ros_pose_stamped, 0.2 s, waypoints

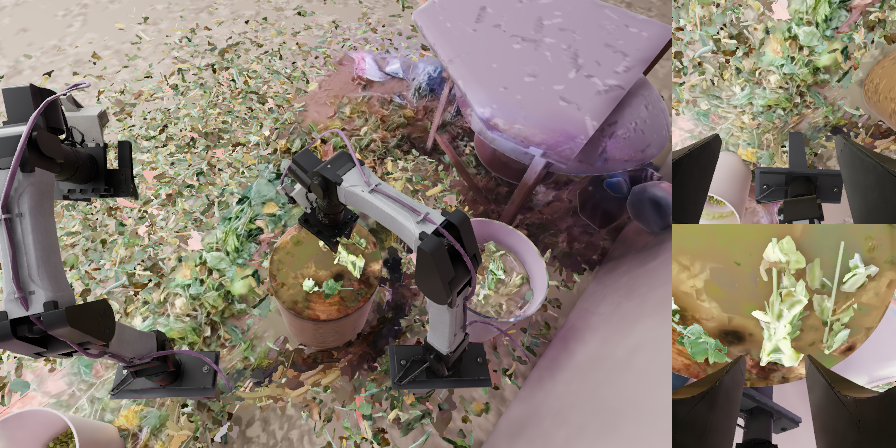R 250 -81 426, 6 7 -100, 77 -64 0, 44. L 274 360 602, 50 2 -87, 2 -100 -1, 87. Camera -162 -48 1218, 50 -3 -86, -3 -100 2
right_pose: {position: {x: 0.2504, y: -0.0807, z: 0.4264}, orientation: {x: -0.904, y: -0.425, z: -0.044, w: 0.020}}
right_gripper: {position: 0.0440}
left_pose: {position: {x: 0.2736, y: 0.3600, z: 0.6019}, orientation: {x: -0.967, y: -0.011, z: -0.256, w: 0.006}}
left_gripper: {position: 0.0870}

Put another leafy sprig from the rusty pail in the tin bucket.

right_pose: {position: {x: 0.2488, y: -0.0797, z: 0.3932}, orientation: {x: -0.907, y: -0.418, z: -0.044, w: 0.017}}
right_gripper: {position: 0.0438}
left_pose: {position: {x: 0.2736, y: 0.3601, z: 0.6021}, orientation: {x: -0.966, y: -0.010, z: -0.257, w: 0.006}}
